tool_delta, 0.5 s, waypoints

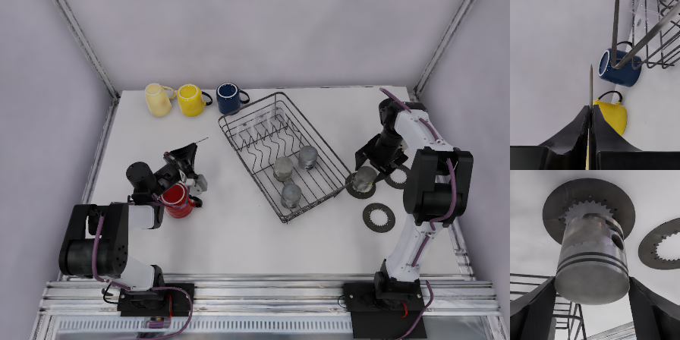R 310 874 494, 0 100 -2, 64 -1 -77, 59. L -198 776 533, 72 0 69, 26 93 -27, 2. Camera 954, -3 86 51, 100 3 0

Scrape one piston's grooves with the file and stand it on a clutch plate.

R504496519499500498459 L500500500500500500498
